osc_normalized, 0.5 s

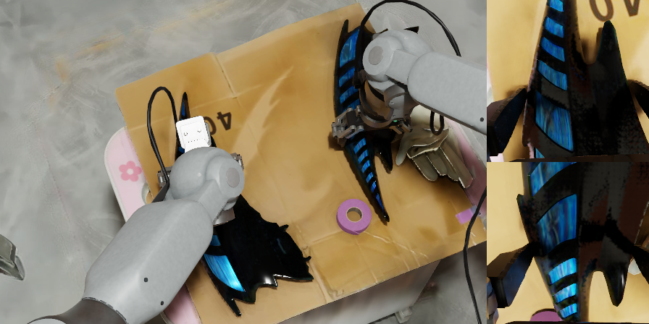R 597 -357 49, 5 -4 -100, -31 -95 2, 86. L 665 -71 42, 44 -10 -89, -18 -98 2, 89. Camera 104 86 1271, 40 -17 -90, -39 -92 0

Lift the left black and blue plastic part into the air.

[-0.002, -0.001, 0.144, 0.000, 0.002, 0.001, -0.50, 0.001, -0.003, 0.148, -0.004, 0.000, 0.000, -0.56]
